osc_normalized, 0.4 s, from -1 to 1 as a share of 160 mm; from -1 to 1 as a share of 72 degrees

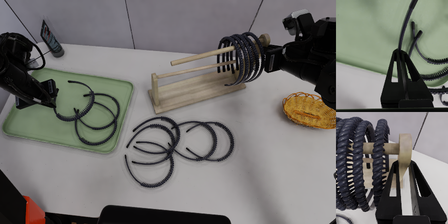R 501 -218 215, 78 36 -51, 42 -91 0, 12. L 336 371 86, 11 -10 -99, 41 -90 13, 2. Camera 67 -3 657, 44 5 -89, 11 -99 0

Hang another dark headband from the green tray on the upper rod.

[0.000, 0.000, 0.000, 0.000, 0.000, 0.000, 1.00, 0.057, -0.072, 0.072, -0.030, -0.040, 0.056, 1.00]
